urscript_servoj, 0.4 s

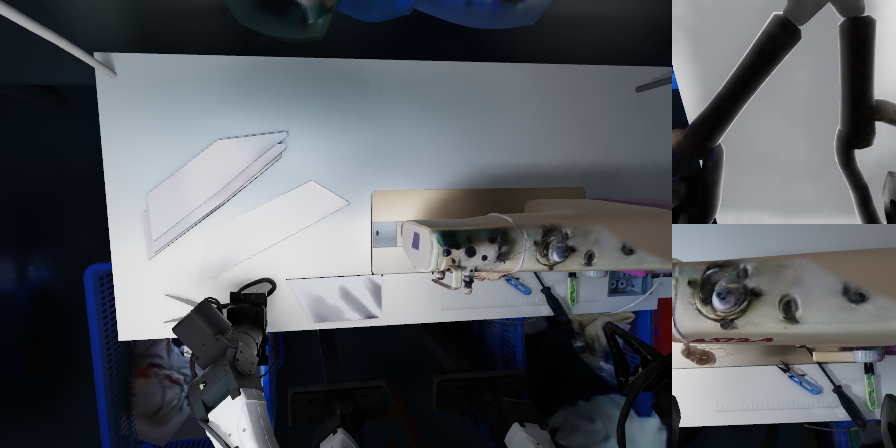R joints -13 76 99 -84 -5 -10, 270 -206 328, 49 -2 -87, -3 -100 1, 98. L joints 41 98 52 -46 1 -48, 199 325 14, -2 -5 -100, 100 -2 -2, 95. Camera 460 229 695, -11 -11 -99, -2 -99 11
servoj([-0.2254, 1.3275, 1.7270, -1.4702, -0.0953, -0.1783]) # right
rq_move(0) # right
servoj([0.7105, 1.7161, 0.9015, -0.8006, 0.0233, -0.8439]) # left
rq_move(9) # left

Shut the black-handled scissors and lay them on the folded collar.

servoj([0.7108, 1.7179, 0.8992, -0.7955, 0.0225, -0.8328]) # left
rq_move(117) # left
